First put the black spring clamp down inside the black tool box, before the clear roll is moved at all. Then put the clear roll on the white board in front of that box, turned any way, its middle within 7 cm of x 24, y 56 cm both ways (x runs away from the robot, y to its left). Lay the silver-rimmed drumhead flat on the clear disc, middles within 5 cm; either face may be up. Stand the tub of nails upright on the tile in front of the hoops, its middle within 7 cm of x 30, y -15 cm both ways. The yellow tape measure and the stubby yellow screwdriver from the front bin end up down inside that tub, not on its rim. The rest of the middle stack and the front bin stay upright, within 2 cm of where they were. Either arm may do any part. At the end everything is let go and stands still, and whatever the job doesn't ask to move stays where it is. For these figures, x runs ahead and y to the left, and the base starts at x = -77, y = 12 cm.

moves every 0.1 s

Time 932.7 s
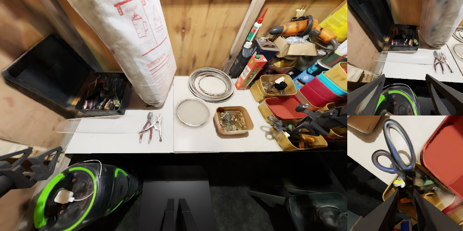C560 R652619300488599507569503572033e647522242 L402582268494555583600500508088e428571156

R499488513499477505512
R499488513498478505509
R500493515500484505507e495513515
R503499517502491503500e495512514
R505502511502497502500
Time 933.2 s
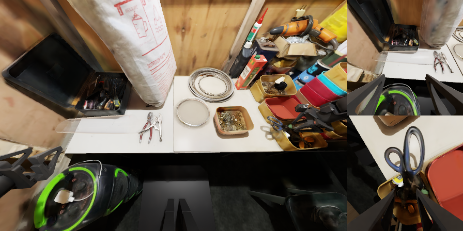C560 R652619303481598497541511591045e645528250 L402582268494555583600500508088e428571156

R507504505
R505500505
R502497507
R500495507
R499495507
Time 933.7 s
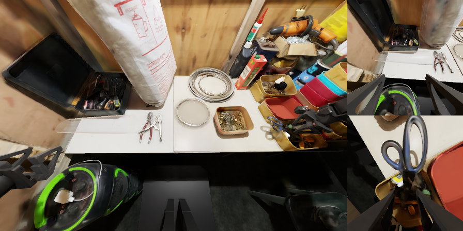C560 R654621302480598496542512590045e645529251 L402582268494555583600500508088e428571156

R500495507
R500495507
R500496505
R500498502
R500499502
R500499501
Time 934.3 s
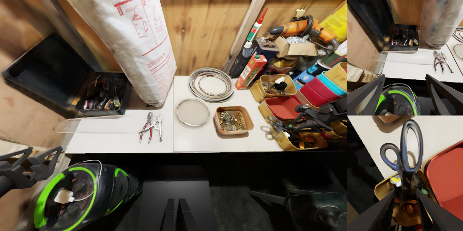C560 R654620304480598498542510590045e645529252 L402582268494555583600500508088e428571156

hold
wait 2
R497504500501501501500
R495509500502503502500
R494516497500503503500
R494522492498502502500
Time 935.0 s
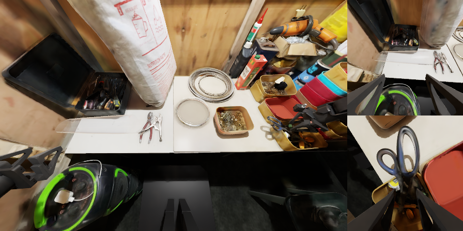C560 R652622306478597502544508589045e644530252 L402582268494555583600500508088e428571156

R495522495499501501495
R495519494499500501495
R499512494498500499488
R500507493498500500490
R501505494499500500495
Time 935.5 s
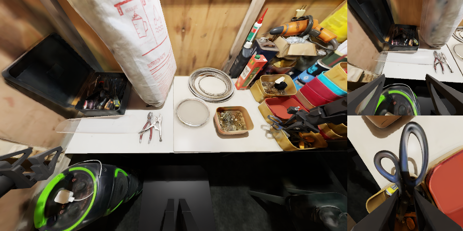C560 R650627306476597503545508589031e644533253 L402582268494555583600500508088e428571156

R501505494
R501504493
R501504493
R501504493498500500494
R501504494498500500494
R501504494498500499494
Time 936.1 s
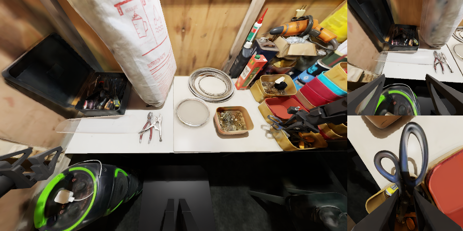C560 R650627306476597503545508589031e644533253 L402582268494555583600500508088e428571156

R501504495498500499504
R500504495
R500502495499500496500
R501500495498500492500
R500497496498497488500
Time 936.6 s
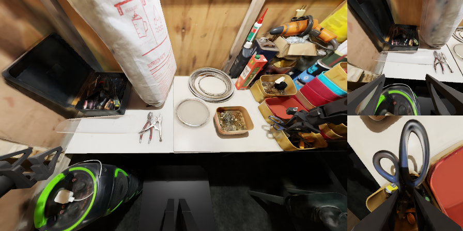C560 R652627305486599501546505588031e644532251 L402582268494555583600500508088e428571156

R499494498499496486500
R496496501501489491500
R496497503502483497500
R497497507502480500500
R497497509502478501500
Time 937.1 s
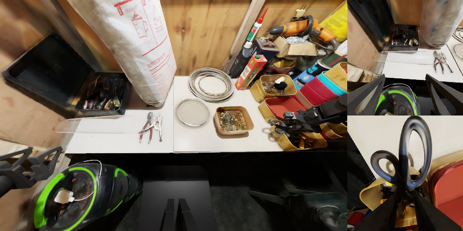C560 R653626305497600501523500597031e645530250 L402582268494555583600500508088e428571156

R495499509503482502500
R491499513504485505500
R490500510504491509500
R491501509504497511500
R495502507504499510500
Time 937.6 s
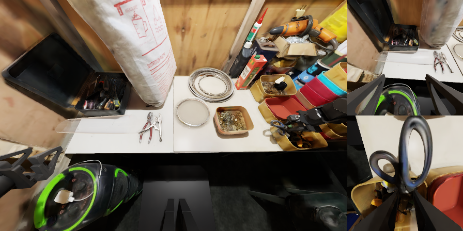C560 R652627306484599505506496600031e644529252 L402582268494555583600500508088e428571156

R496503507503500508500
R496502507502500504500
R496501507
R494500508
R494500508
R494500508
R494499508
R495501506
R495501506
R495501505
R495501505
R494501505
R495501505
R495501505
R494501506
R495501506
R495501505
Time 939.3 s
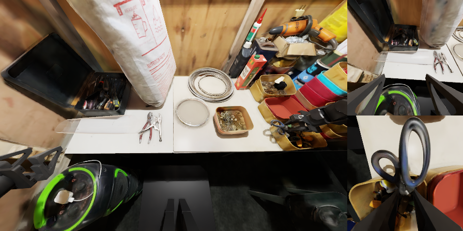C560 R652627306479598507507495600031e644530252 L402582268494555583600500508088e428571156

R495499504500499497500
R495497504501499494500
R490494505502496496500
R489493504502493498500
R488495503501492501500
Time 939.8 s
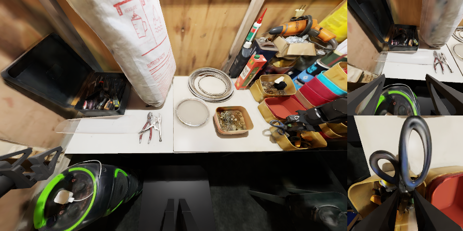C560 R651627307487599506501494600031e645529251 L402582268494555583600500508088e428571156

R490496504501493502500
R495497503501496502500
R495499501500498503500
R496499501
R497498503
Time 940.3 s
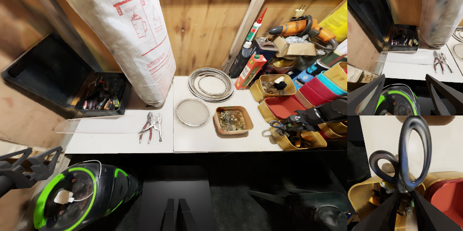C560 R650627307485599506497494600031e645529252 L402582268494555583600500508088e428571156

R497498502
R497499503
R497499502
R497499502
R497499502
R497499502
R498499502
R498499502
R498499502
R498500502
R498500502
R498500502
R498500502
R499500502
R499500501
hold
R498500502
R498500504
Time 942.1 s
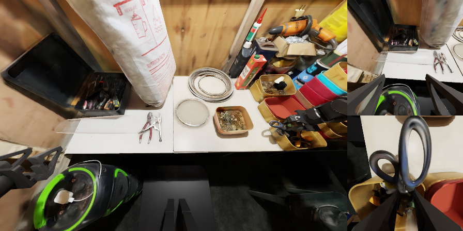C560 R650627307484599505497494600031e645529252 L402582268494555583600500508088e428571156

R498500504500500501514
R499500502500500500508
R504500500
R506498499
R506498498
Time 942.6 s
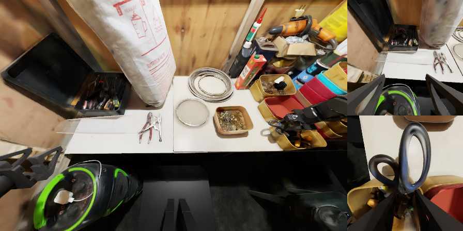C560 R647627308483598505496494600039e644529253 L402582268494555583600500508088e428571156

R507498498
R507498498500501499510
R506498498500501499510
R506498499501501499507
R505498500
R504499499
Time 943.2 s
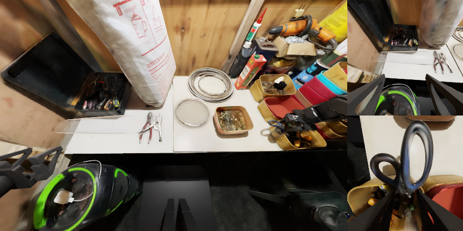C560 R648627308483598505496494600047e644529253 L402582268494555583600500508088e428571156

R502500499
R502500499500501500505
R502500499500501500505
R502500499
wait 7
R501494499
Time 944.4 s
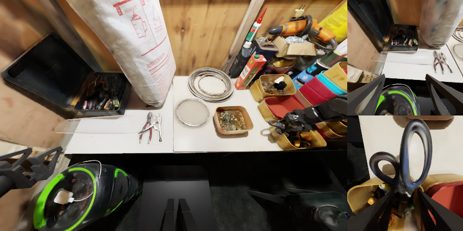C560 R649627308483598505497494600051e644529252 L402582268494555583600500508088e428571156

R502488499
R504481498
R503475501
R505480494508499503495
R508489485513500504495
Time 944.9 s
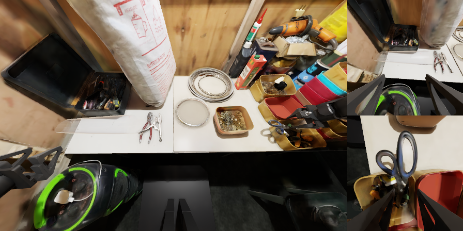C560 R651617309480597516498483599048e646523247 L402582268494555583600500508088e428571156

R512498470510502504488
R510505467509502503490
R502510480504500502488
R498516485497498501488
R494516497498498501488
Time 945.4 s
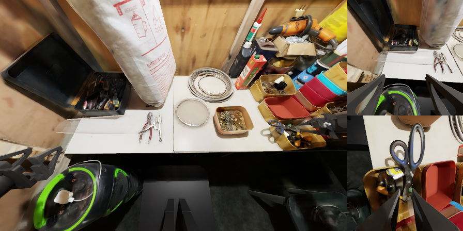C560 R656617302477593530503470595024e648517238 L402582268494555583600500508088e428571156

R494518498498499501488
R494515495497499500488
R496511494497499500491
R495508495498498501494
R496508495498498501495
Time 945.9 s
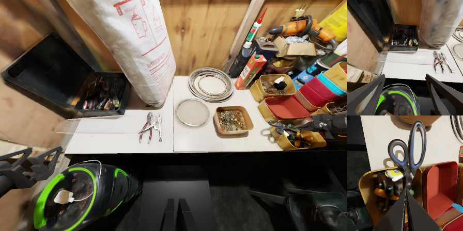C560 R656619302477593530503470595001e648519239 L402582268494555583600500508088e428571156

R496509494
R497509494
R496507496
R498504499499499500504
R499501499
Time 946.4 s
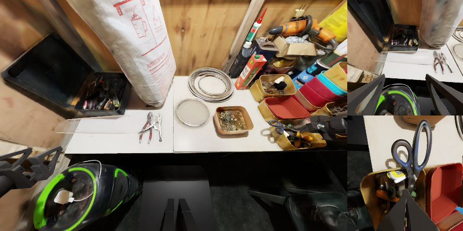C560 R655621301476593528502472596000e648520240 L402582268494555583600500508088e428571156

hold
hold
R499505500
R499508501
R499517502
R499522503
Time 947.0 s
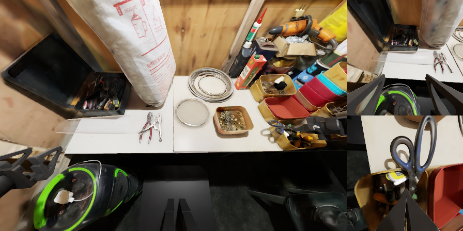C560 R655625302476593528501472596000e648522242 L402582268494555583600500508088e428571156

R499522503
R499518504
R499510502
R497505498
R497502493
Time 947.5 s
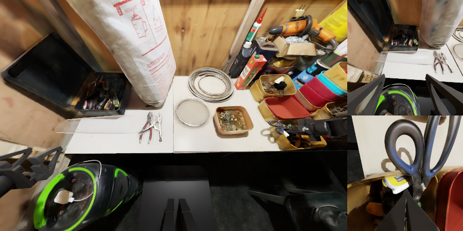C560 R654632303477593528501472596000e647527245 L402582268494555583600500508088e428571156

R496500490
R495499486
R496499482
R498496486
R499492490
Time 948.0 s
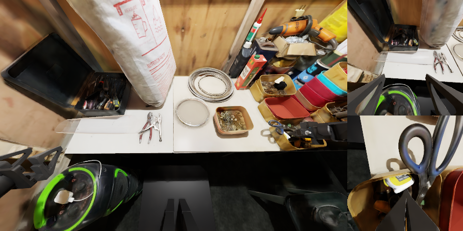C560 R654631299477593528501471596000e647524242 L402582268494555583600500508088e428571156

R499484493498499501514
R499477494497499501509
R497476496494500502536
R495476500492500503530
R496482502492500503540
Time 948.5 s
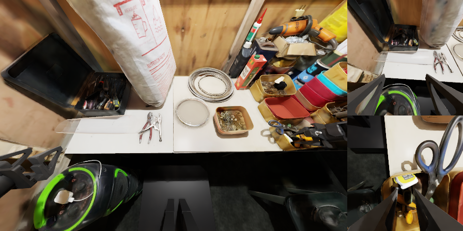C560 R653625290474596511502489599043e648521241 L402582268494555583600500508088e428571156

R497487504493501503530
R498494506497500502521
R497499511501500501508
R498498509
R500496508
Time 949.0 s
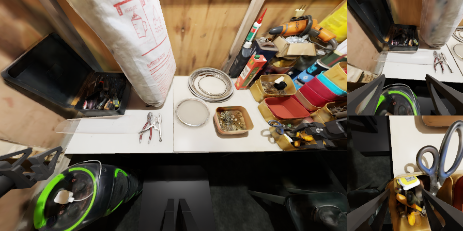C560 R651624290471596504502496600069e648521242 L402582268494555583600500508088e428571156

R501495508
R501495508
R501495508
R501497505
R500498503
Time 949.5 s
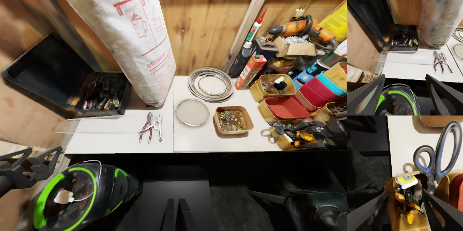C560 R652624291471596506503495600069e648521242 L402582268494555583600500508088e428571156

R500498503
R499498503
hold
hold
hold
R499501500499500500500
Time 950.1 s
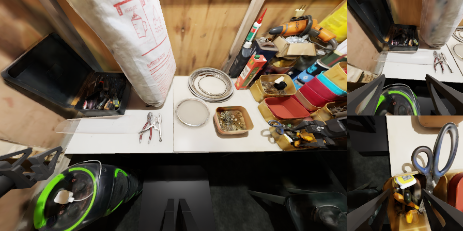C560 R652623291471596506503495600069e648521242 L402582268494555583600500508088e428571156

R499502500498501500500
R497507502498502500500
R497510502498502500500
R495515501
R496519499498501500500
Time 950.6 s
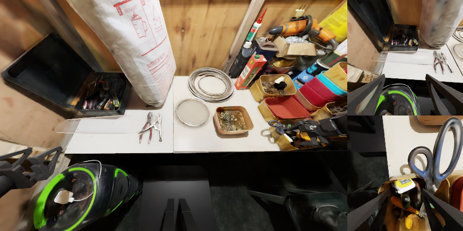C560 R650627294472596505504496600069e647524244 L402582268494555583600500508088e428571156

R498520496
R499520494
R501517491
R500515491
R498511493498500500494
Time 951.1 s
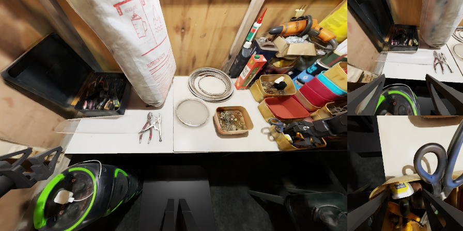C560 R650631294472596505506496600069e646528247 L402582268494555583600500508088e428571156

R497508494498500500494
R497508494498500500488
R497507496499499501488
R496507496499499501488
R496507498500499500488
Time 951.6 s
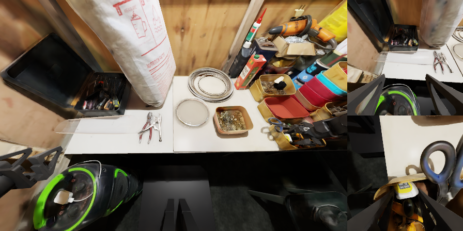C560 R651632293471596504506498600051e646528247 L402582268494555583600500508088e428571156

R496507498500499500488
R497507498500499500488
R497507498500499500494
R497507498500499500494
R497505498500499500494
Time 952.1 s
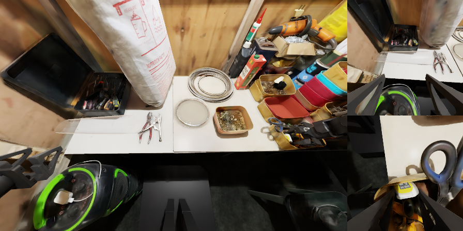C560 R650632293471596504506498600050e646527247 L402582268494555583600500508088e428571156

R498503498500499500504
R500496498
R503489497
R505480496
R507472497
R509467499500500499504
R508467498
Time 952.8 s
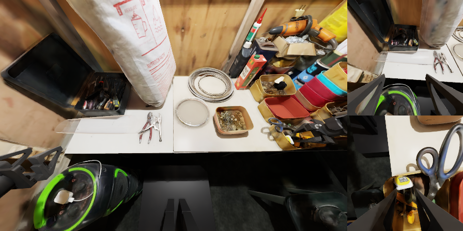C560 R652622292471596503506499600039e647522244 L402582268494555583600500508088e428571156

R504475498501499499504
R500500500500500500504
R500500500500500500504
R500499499500500500504
R501498497500500500504
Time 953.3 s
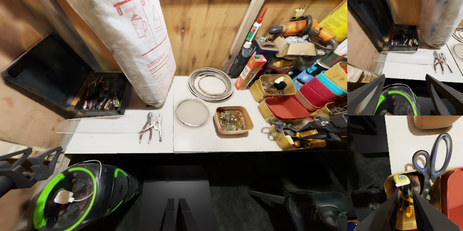C560 R653619293471596504506498600027e648520242 L402582268494555583600500508088e428571156

R501499497499500500504
R501499497499500500504
R501499497500500500504
R502498498500500499504
R501499497499500500504
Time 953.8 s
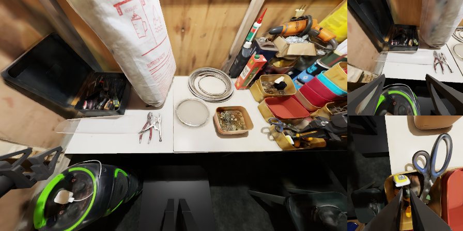C560 R652619293471596504505498600015e648520242 L402582268494555583600500508088e428571156

R501499498500500500504
R503499498500500499504
R502499498500500499504
R500500499500500500504
R499501499500500501504
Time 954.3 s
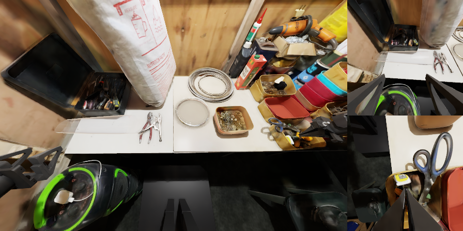C560 R653618293471596504506498600002e648520242 L402582268494555583600500508088e428571156

R499501500500500500504
R500501499499500500504
hold
hold
hold
R500501499501496498514
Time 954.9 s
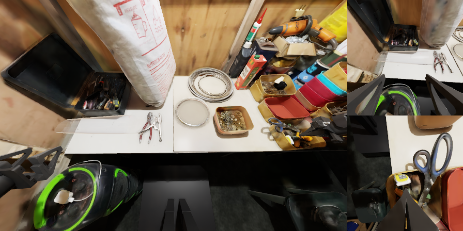C560 R653618293472596504505497600002e648519241 L402582268494555583600500508088e428571156

R501501498502492496512
R499500495502486494532
R501499492503482492524
R499499490503482492536
R498500490502482492525
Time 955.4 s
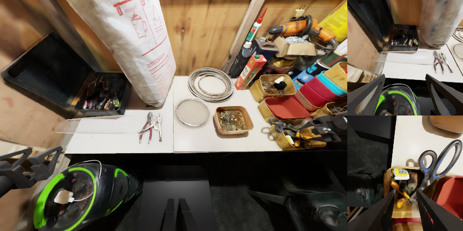C560 R655617293485599506476491597051e648517239 L402582268494555583600500508088e428571156

R496507491501487495519
R495513491499493497509
R497515491498497498500
R496514494
R495510496
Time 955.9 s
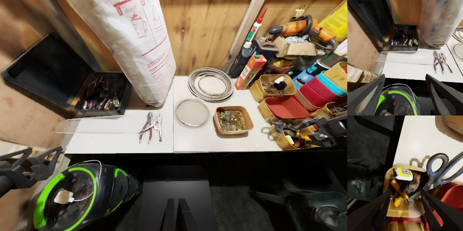C560 R655620292490599506466491594065e648517238 L402582268494555583600500508088e428571156

R495508496
R496506497
R497505496
R497505496
R497505496
R497505498
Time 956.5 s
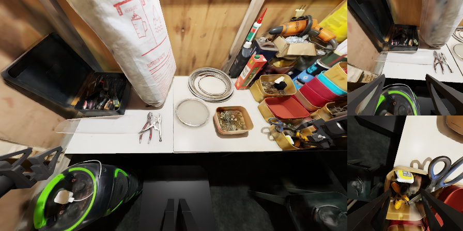C560 R654621291489599505466491594065e648517239 L402582268494555583600500508088e428571156

R498503499
hold
hold
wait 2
R500502499
R500504499
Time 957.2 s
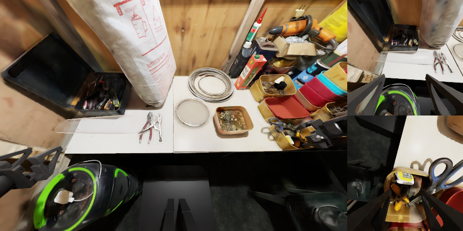C560 R653622291489599505466491594065e648518240 L402582268494555583600500508088e428571156

R498509498
R497513498
R495515499
R497514501
R498513502
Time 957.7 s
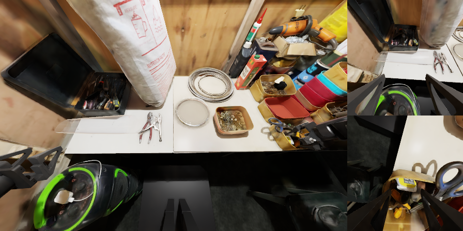C560 R653628291489599505466491594065e648521242 L402582268494555583600500508088e428571156

R498513501
R498511500
R498508501
R499505501500500501491
R499503500500500501491
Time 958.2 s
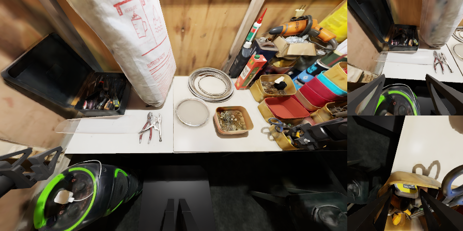C560 R652632291489599505466491594058e647523243 L402582268494555583600500508088e428571156

R499501499499500500482
R498500500500500500482
R498500501500500500482
R497500501500499501482
R498500501500499501491
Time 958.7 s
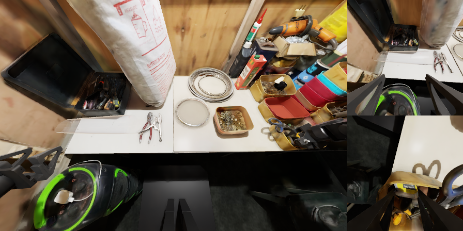C560 R653632291489599505467491594048e647524243 L402582268494555583600500508088e428571156

R498500501500500500491
R498500501500500500491
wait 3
R500498501
R500496502
R502491502
R504485501
